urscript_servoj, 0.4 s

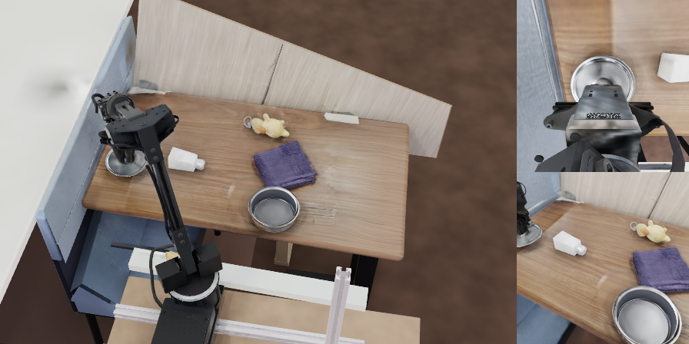R joints 37 24 10 1 53 38, 285 217 40, 2 2 -100, -3 -100 -2, 12. Camera -620 -240 1176, 62 12 -77, 19 -98 0
servoj([0.6406, 0.4167, 0.1680, 0.0222, 0.9296, 0.6592])
rq_move(199)

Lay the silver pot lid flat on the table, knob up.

servoj([0.6416, 0.4550, 0.1857, 0.0231, 0.9041, 0.6583])
rq_move(108)
